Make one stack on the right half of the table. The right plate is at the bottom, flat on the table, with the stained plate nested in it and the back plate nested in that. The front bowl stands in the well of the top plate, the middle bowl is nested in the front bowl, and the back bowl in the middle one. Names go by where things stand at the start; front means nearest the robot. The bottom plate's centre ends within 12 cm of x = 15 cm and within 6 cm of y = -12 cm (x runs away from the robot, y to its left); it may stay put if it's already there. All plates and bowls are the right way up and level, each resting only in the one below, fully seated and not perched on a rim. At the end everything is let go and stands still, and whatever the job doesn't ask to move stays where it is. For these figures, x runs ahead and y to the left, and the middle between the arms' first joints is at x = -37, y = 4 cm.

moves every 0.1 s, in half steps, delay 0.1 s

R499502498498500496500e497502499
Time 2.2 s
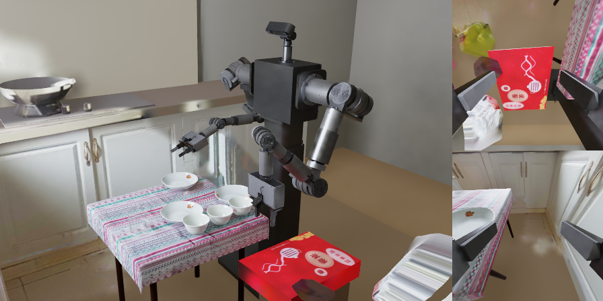C521 R431703773424537447443502582080e549677868 L536700590501600501442500582080e586677617

R501514491492502486500e491508493
R501520480484506476500e479518487 L496500502
R500524470479508465500e468526481
R506526461475508456500e457532474
R509522453470510449500e450536469
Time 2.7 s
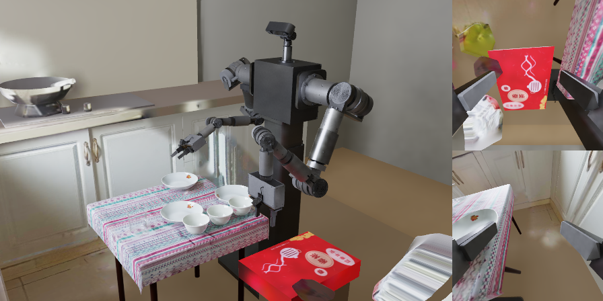C521 R432708768432548444452528583080e542682864 L536700590501600500442500582080e586677617

R514518449471510445500e442536463
R521512446474510442500e436536459
R527506445476512441500e433534458
R532498448479512444500e433528458
R538492456484508446500e436524459
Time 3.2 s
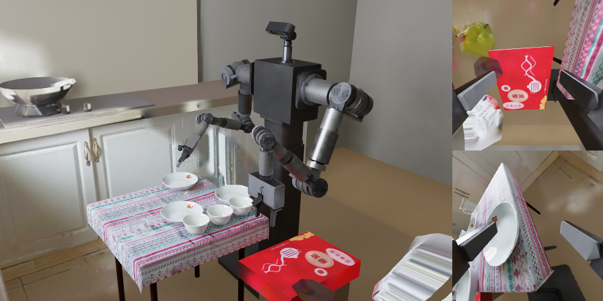C521 R438712756455563437484563576080e528689855 L536700590501600500442500582080e586677617

R539488464488508451500e438520461
R533486471493508457500e446516464
R530488479496504465500e453512470
R523488486496504476500e466506480
R515494494498502486500e482504488
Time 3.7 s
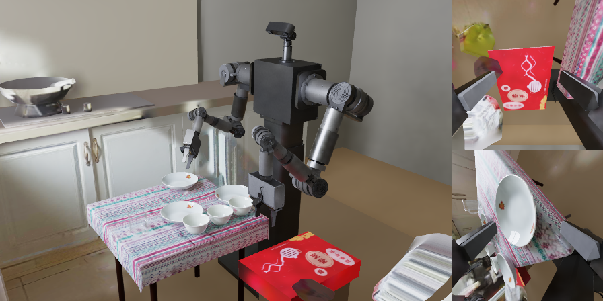C521 R448709748479572434517569570080e515694847 L536700590501600500442500582080e586677617

R507498497500500494500e491502495
hold
R502504499
R503504501
R503504501
hold
R501514497500500500460
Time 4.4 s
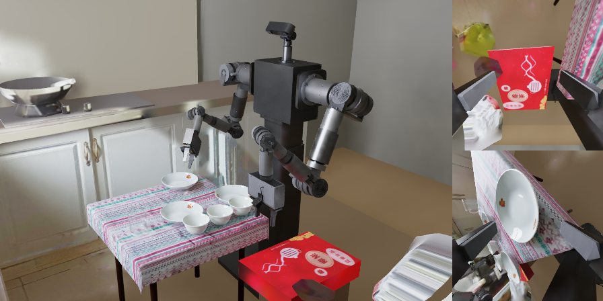C521 R449708748481572434519569570080e513694845 L536700590501600500442500582080e586677617

R501524493500500500460
R503530492501500497464
R502518495501500497481
R500518496500500500492
R500524494
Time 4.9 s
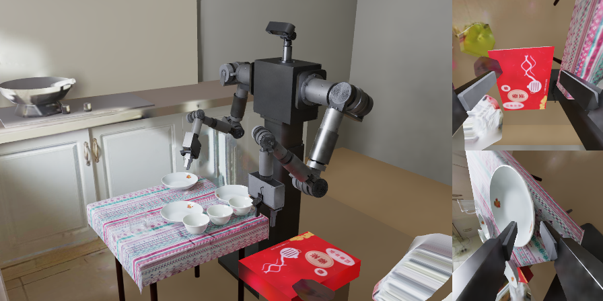C521 R448713746480572434519569570027e515694845 L536700590501600500442500582080e586677617

R504530494
R503518497
R501514491
R496518484
R496520480
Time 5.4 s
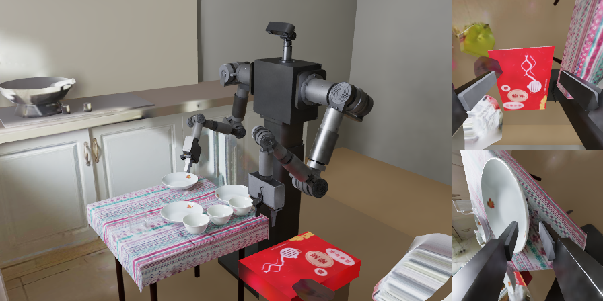C521 R448719745481573434519568570026e517694845 L536700590501600500442500582080e586677617

R498514486
R500506494500500500474
R500502500500500500474
R500500500500500500493
hold
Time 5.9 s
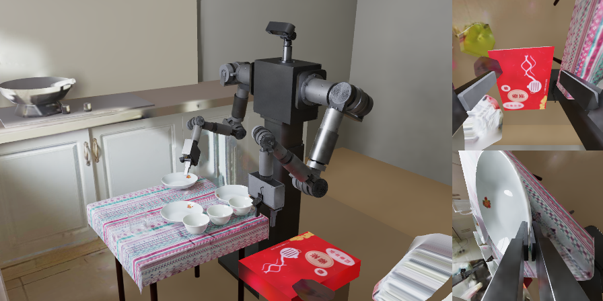C521 R448721742481573434518569570002e517695843 L536700590501600500442500582080e586677617

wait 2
R503488497
R508474492
R514446488
R518424482
R509448485
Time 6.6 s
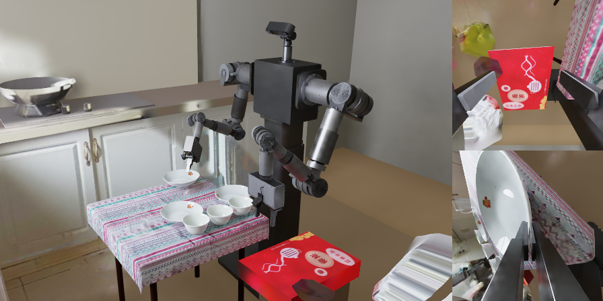C521 R451714741482574435520567571002e515695841 L536700590501600500442500582080e586677617

R501480491
hold
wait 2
R513514479500488500498e494502496
R543544441500470500498e485502489
R549552436500468500498e482504488
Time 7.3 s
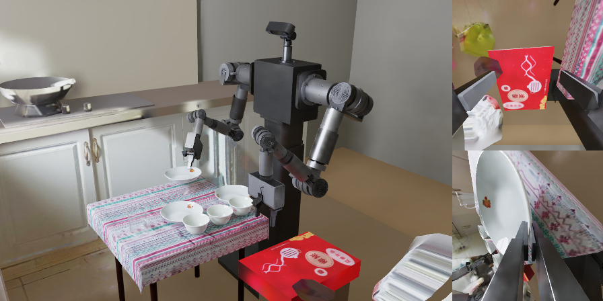C521 R455714734487573433512568572002e512696838 L536700590501600500442500582080e586677617

R527528467500484500498e489502494
R507506491
hold
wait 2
R499512503503500503498
R499524503505500507498
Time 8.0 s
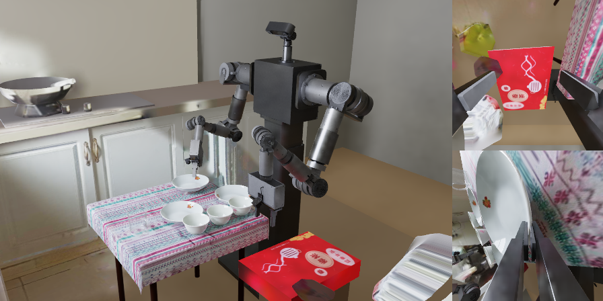C521 R459718730492573432506568573002e511696837 L536700590501600500442500582080e586677617

R501520502
R503514501
R501510502
R501506502500498500516
R502502499500498500516
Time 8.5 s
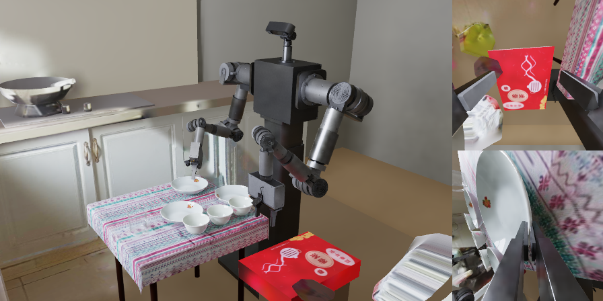C521 R458721730490574433505568574006e512696838 L536700590501600500442500582080e586677617

R500502500500500500507
hold
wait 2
R502482516500500500508
R505464533500500500508
R530438516502488499500
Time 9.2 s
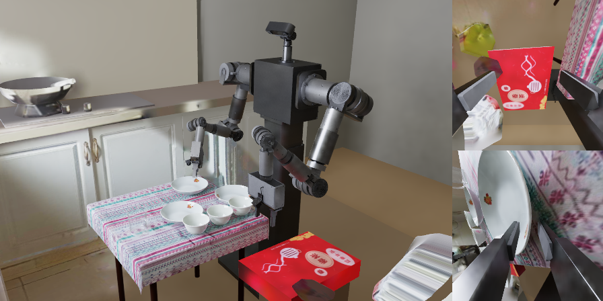C521 R460719731491574433504568574024e511696838 L536700590501600500442500582080e586677617

R558420493501474497500
R533442486497482499500
R504480494
R497498499
hold
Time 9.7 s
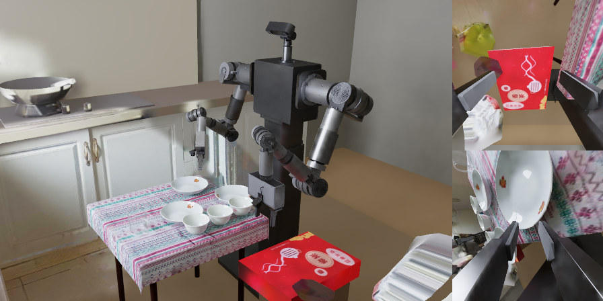C521 R467707732500574433497567574025e506696835 L536700590501600500442500582080e586677617

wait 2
R537514470499488498500e511504478
R622538402498456496500e527512424
R695544355498430494500e535512382
R672524377497440497500e528506395
R584502442496472500500e515500448
R520496485
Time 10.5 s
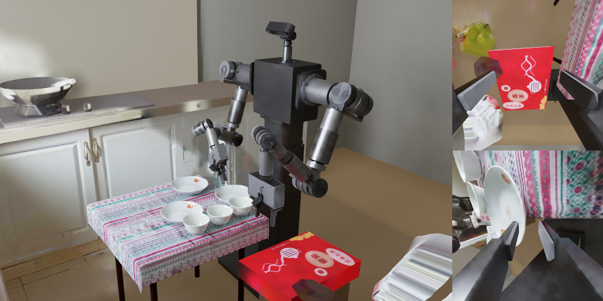C521 R499715709527573438470568567025e511698819 L536700590501600500442500582080e586677617

hold
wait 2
R499508492
R496516484
R501520482
R508520482
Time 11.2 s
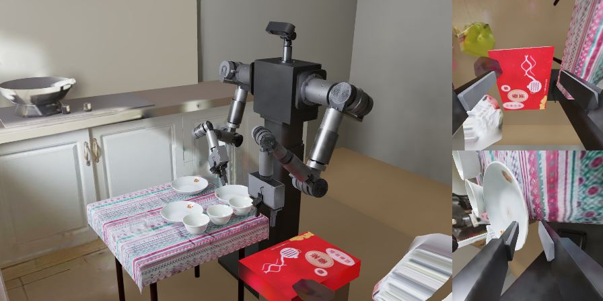C521 R498718707528573437469568566025e512697817 L536700590501600500442500582080e586677617

R509520481
R506514489
R505506496502500499475
R502502499500500500475
R501498497499500498493
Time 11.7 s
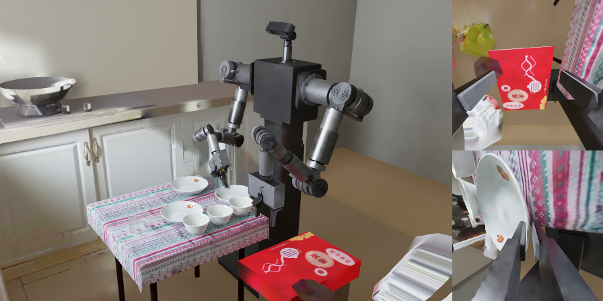C521 R500720704528573438469568566004e513697815 L536700590501600500442500582080e586677617

hold
hold
hold
R493490509
R488482518
R475464534
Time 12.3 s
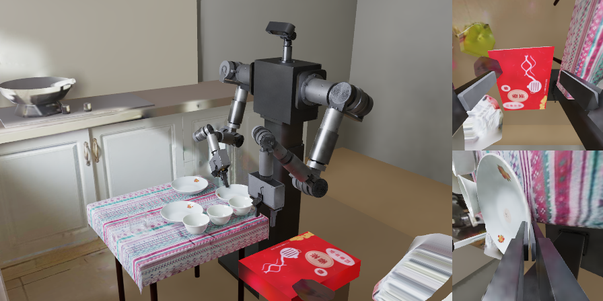C521 R500720705529573438469568566002e512697815 L536700590501600500442500582080e586677617

R465446547
R448428547501506502498
R437416541501512502498
R458446519499508503498
R484482502
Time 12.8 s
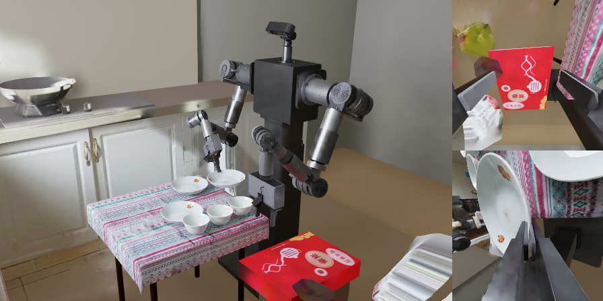C521 R489704716526574438472568568002e504697816 L536700590501600500442500582080e586677617

hold
hold
hold
R454514515502504499498e481498512
R351534548502514499498e444492538
R271540584500524500498e419484561
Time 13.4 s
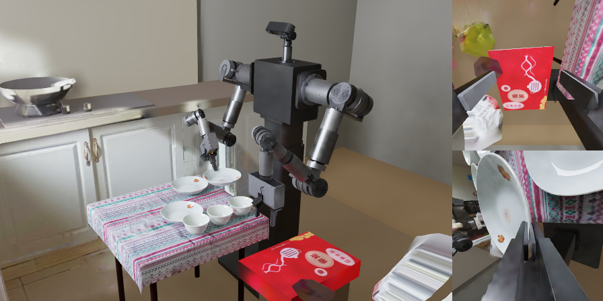C521 R477706719524574437475568569002e499696818 L536700590501600500442500582080e586677617

R300524582498522501498e430484555
R405508543499512503498e467490529
R476500510
hold
hold
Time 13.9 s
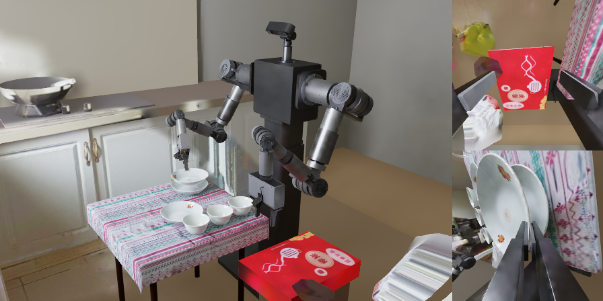C521 R451709730516573434481568571002e489694826 L536700590501600500442500582080e586677617

hold
R500512500504500500498
R497524499508500503498
R497528497510500504498
R498528496510500502498
R499516498
R500508500
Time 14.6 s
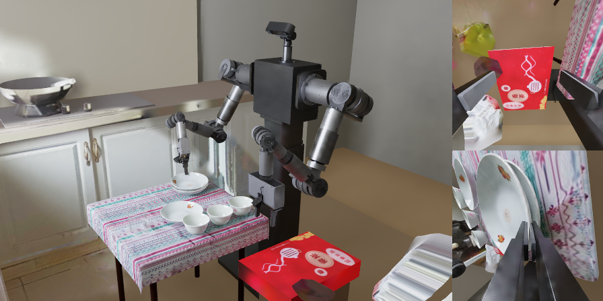C521 R450716730515578439480562576002e488694825 L536700590501600500442500582080e586677617

R500508500
R500506500500500500516
R500502500500500500516
R500500500500500500507
hold
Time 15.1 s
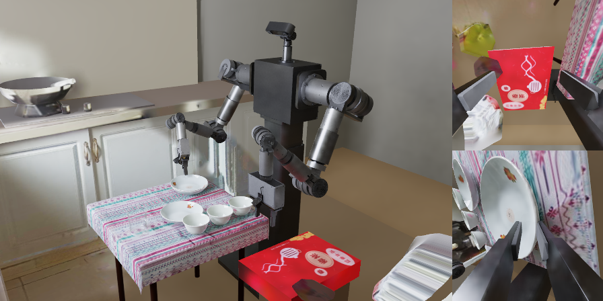C521 R450716729514578439480563575017e489694825 L536700590501600500442500582080e586677617

hold
hold
R497480514500500500508
R493462529500500500508
R485432495496500500500
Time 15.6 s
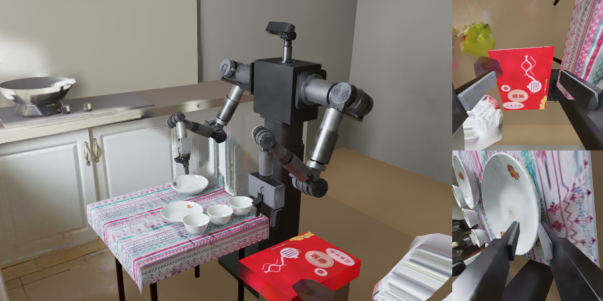C521 R451713732516578439480563575025e487693824 L536700590501600500442500582080e586677617

R482410457492500497500
R487436462493500499500
R494478485
hold
hold
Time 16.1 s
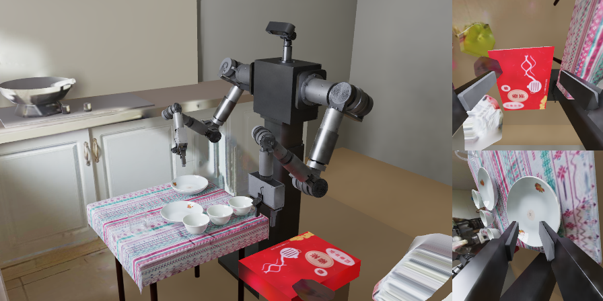C521 R448701727516575436480566573025e481691818 L536700590501600500442500582080e586677617

R497500493e498500494
R486502476497500499500e494498481
R474508452497500497500e491494463
R466510428494500496500e486490441
R464510407492500497500e485484426
R466514391493498494500e483478416
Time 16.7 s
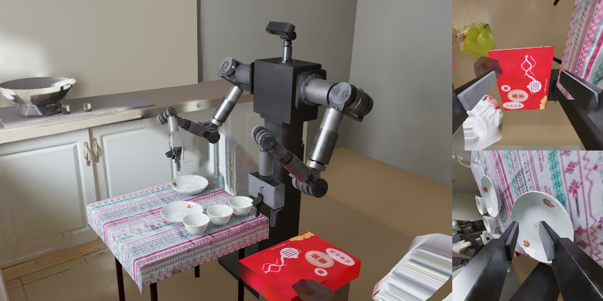C521 R441703716517573434482568571025e479690810 L536700590501600500442500582080e586677617

R473516381494494496500e479470407
R484518377495490498500e483464405
R498520375497488499500e484460405
R511520381500488500500e489456409
R522518391501486502500e492456417
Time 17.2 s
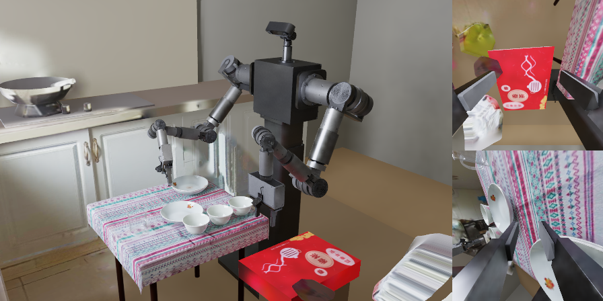C521 R436710686523571433479571568025e475682788 L536700590501600500442500582080e586677617

R528516404503486501500e494456427
R529514423503488503500e495462441
R525508444502490504500e500472457
R517504467501492502500e500482474
R509500485e500492489
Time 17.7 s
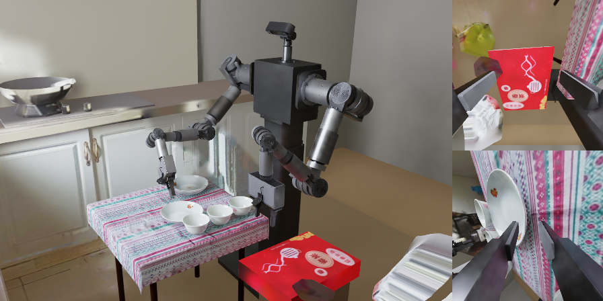C521 R442714667528573437470569566025e474673773 L536700590501600500442500582080e586677617

R503498497
hold
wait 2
R504510494
R510518487
R514520486
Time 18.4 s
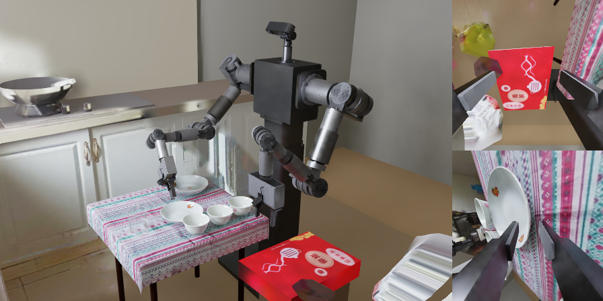C521 R443715665528573437470569566025e474672771 L536700590501600500442500582080e586677617

R513520484
R510520483
R510520483
R508514488
R505506496500500500475
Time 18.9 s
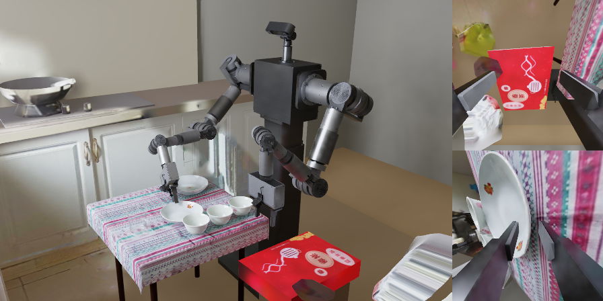C521 R445720661528573437470569566025e475672770 L536700590501600500442500582080e586677617

R502500499500500500475
R500500500500500500493
hold
hold
hold
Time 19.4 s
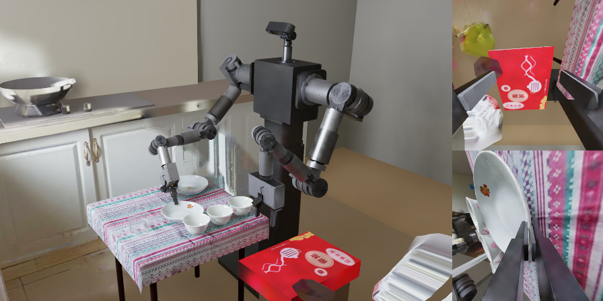C521 R446721660528573437470569566002e475672770 L536700590501600500442500582080e586677617

R500492511
R500482522
R495462541e492520534
R493448557e488524544
R489436572501494502498
R490422576500486500498
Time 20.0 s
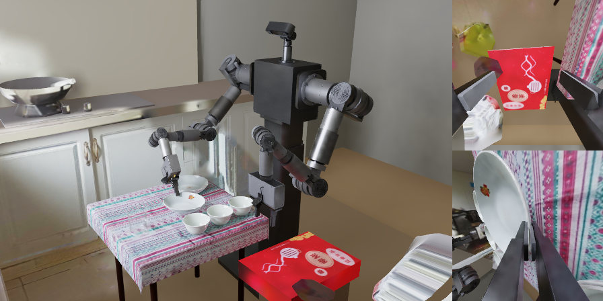C521 R447712670530573438468568566002e474675775 L536700590501600500442500582080e586677617

R488450544500492500498
R489484511
hold
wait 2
R495506526500496500498e493506516
R486516592500484500498e482520555
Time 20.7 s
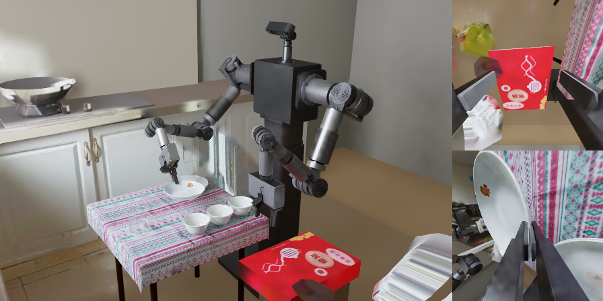C521 R445703679534573440464569563002e469676783 L536700590501600500442500582080e586677617

R475524666500474500498e468530600
R475526707503468501498e464530627
R484520701501470502498e471522624
R488510639501480502498e483514589
R493506561503494501498e493504540
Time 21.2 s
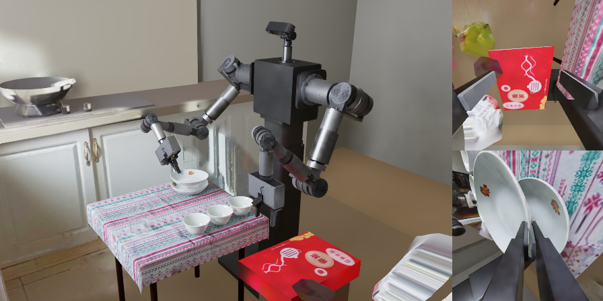C521 R443708719547573450450569552002e464681802 L536700590501600500442500582080e586677617

R497502514
hold
hold
hold
R497512499505500502498
R497524499510500502498
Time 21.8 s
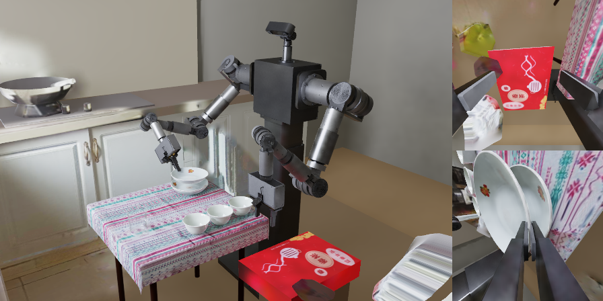C521 R442709724547574452448567553002e463682806 L536700590501600500442500582080e586677617

R500528500510500504498
R498524501510500504498
R500516500
R499510498
R500506500500500500516
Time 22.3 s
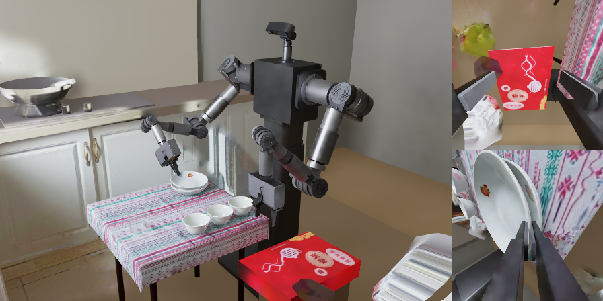C521 R441714724545578457447562558002e463681806 L536700590501600500442500582080e586677617

R500502500499500498516
R500500500498500501507
hold
hold
hold
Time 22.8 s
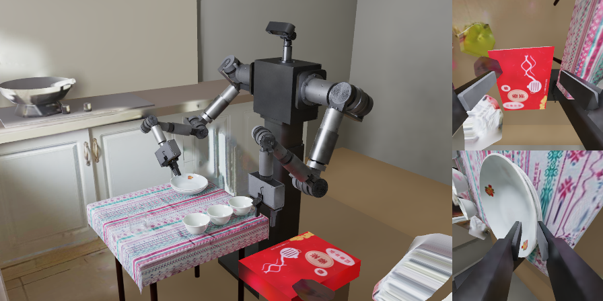C521 R441714724545578457447562557017e463681806 L536700590501600500442500582080e586677617

R489482511500500500508
R478462520500500500508
R457444537510500509527
R442434552519500520525
R431432559520500527537
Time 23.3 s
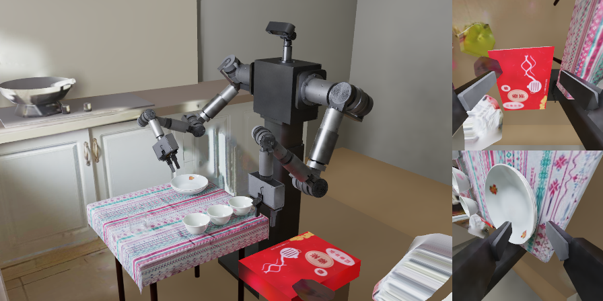C521 R437706730543582461444558560046e458678806 L536700590501600500442500582080e586677617

R430434561520500527530
R457460537511500517512
R484486509502502506500
hold
hold
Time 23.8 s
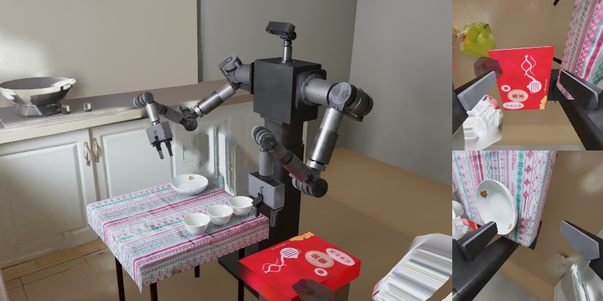C521 R426696739530591470437542565079e449671808 L536700590501600500442500582080e586678618

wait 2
L489510526508506503500e498506512
L461536594526524511500e496522543
L436554671545540520500e495536576
L433550716556544527500e498542596
L447528706554538525500e500536593
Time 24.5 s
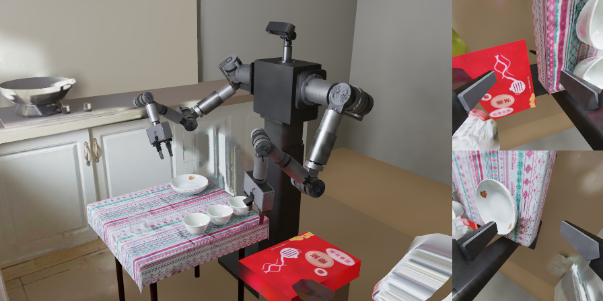C521 R426696739530591470438542566079e449671808 L525708620492595529466470589080e585682627

L468510643537524517500e499522565
L488502561516508507500e500508530
L499500513
hold
hold
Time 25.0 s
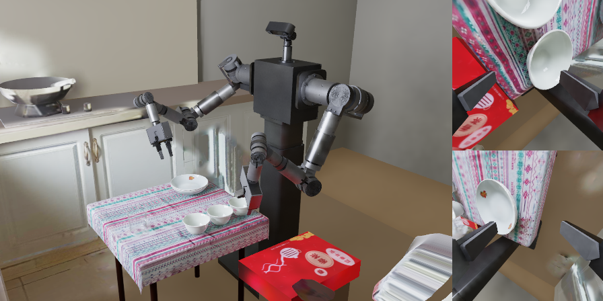C521 R426696739530591470438542566079e449671808 L520709638488588545478453586080e585686638

hold
L494508507500500500460
L490516513500500500460
L494514511500500500465e518504482
L496518512502500499482e524504475
L502526506499500498492
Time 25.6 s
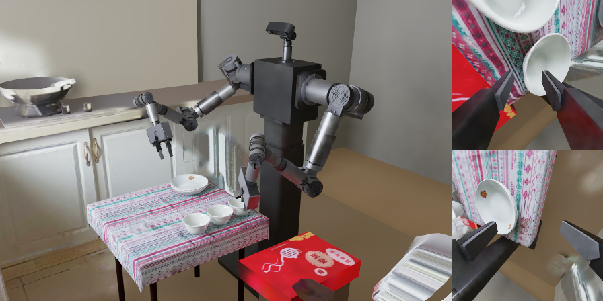C521 R426696739530591470438542566079e449671808 L518712640487588546478453585030e587687637

L500526511
L499518509
L500508504500500500472e510502492
L501502502500500500472e508500488
L504502498500500500491
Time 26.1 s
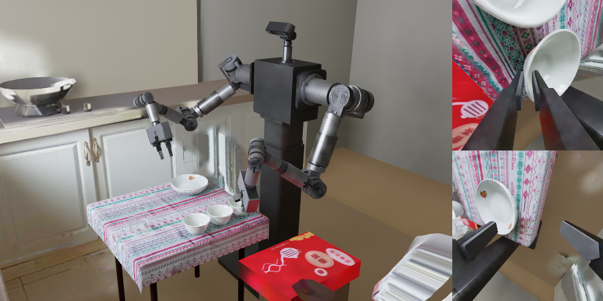C521 R426696739530591470438542566079e449671808 L518715642488588546478453585007e589688636

hold
hold
hold
L497486503
L497474508
L492448518
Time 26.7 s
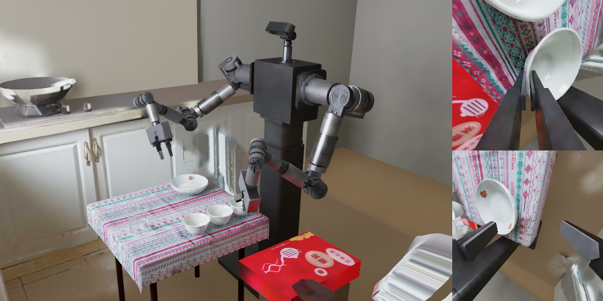C521 R426696739530591470438542566079e449671808 L519715642488588546477453585004e590687635

L489424526
L488448518e477484481
L492484506e499492477
L502502495
hold
